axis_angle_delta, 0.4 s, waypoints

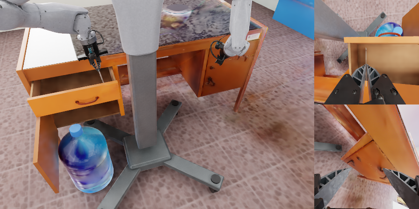R 125 -512 -81, 71 -22 -67, 40 -66 64, 82. L 122 195 -34, -6 -12 -99, -4 99 -12, 2. Camera -839 177 596, 69 -21 -69, -29 -96 0

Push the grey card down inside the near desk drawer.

right position: 0.0 0.0 0.0; rotation: 0.07 0.41 0.91 0.1; gripper: 8.3
left position: 0.0 0.8 -0.1; rotation: -1.00 -0.05 0.01 8.1; gripper: 0.0
